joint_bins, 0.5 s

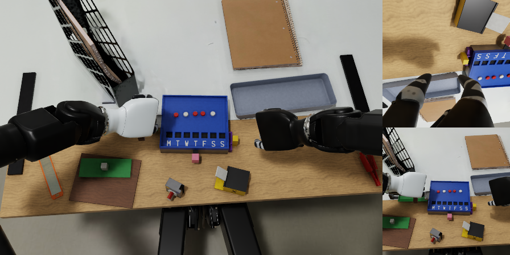R joints -103 -45 122 -10 -35 -4 2, 443 -124 124, 34 8 -94, 1 100 9, 39, tips 9 41 211, 14 94 203, -3 54 137, -25 64 135, -47 75 135. L joints -89 51 -107 4 68 -13 18, 499 169 110, 32 1 -95, 4 -100 0, 14, tips 9 59 193, 17 127 184, 25 88 133, 47 95 126, 69 106 120. Camera 119 51 891, 42 0 -91, -1 -100 0

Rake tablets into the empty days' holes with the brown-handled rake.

128 128 128 128 128 128 128 96 128 128 128 128 128 128 128 128 128 128 128 128 128 128 128 117 93 111 147 105 135 128 0 128 128 128 128 128 128 128 128 128 128 128 128 128 128 128
